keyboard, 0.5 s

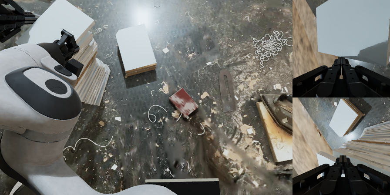R -192 510 246, 16 78 60, -51 59 -63, 1. L -316 505 334, 49 73 48, -46 68 -57, 1. Camera 831, 0 97 22, 100 0 0

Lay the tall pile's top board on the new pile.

R> d20 r1 w10 q4 x1 L> d15 w3 q4 x1
